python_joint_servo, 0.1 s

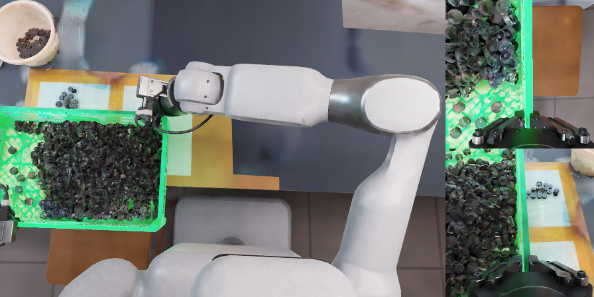R joints 47 81 -81 95 97 -33 -11, 387 257 131, 0 60 -80, 100 0 0, 6. L joints 21 57 37 -128 -15 -14 56, 107 526 130, 1 11 -99, -100 0 -1, 5. Camera 158 8 1032, 17 3 -99, 5 -100 -2
right.servo_j([0.826, 1.413, -1.408, 1.656, 1.684, -0.584, -0.200])
right.gripper.move(0.006)
left.servo_j([0.358, 1.003, 0.646, -2.239, -0.260, -0.238, 0.978])
left.gripper.move(0.005)

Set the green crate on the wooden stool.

right.servo_j([0.878, 1.427, -1.436, 1.732, 1.770, -0.549, -0.129])
right.gripper.move(0.000)
left.servo_j([0.324, 1.070, 0.717, -2.257, -0.219, -0.301, 0.958])
left.gripper.move(0.000)
